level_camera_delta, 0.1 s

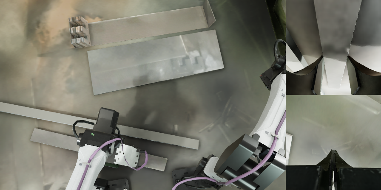R 382 879 276, 34 91 22, 55 -1 -84, 0. L -149 1014 101, 0 100 1, -21 0 -98, 42. Camera 1027, 0 96 27, 100 0 0

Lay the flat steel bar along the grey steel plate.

R500500500500500500501 L501499505501501501458
